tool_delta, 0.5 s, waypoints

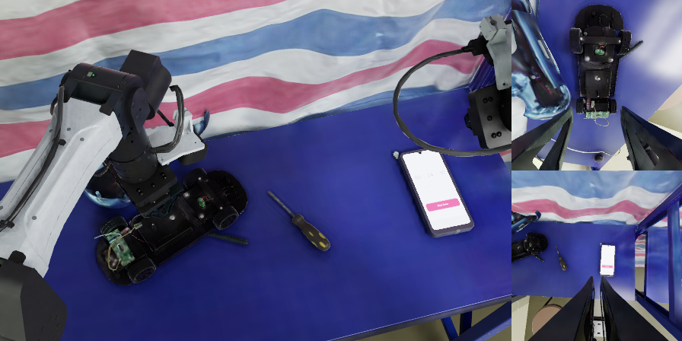R 271 532 383, -15 86 48, 96 1 29, 12. L -161 706 367, 4 100 0, 62 -3 -78, 66. Camera 833, 0 86 50, 100 0 0

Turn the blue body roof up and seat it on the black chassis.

R523449538522508480488 L484480465482521470499
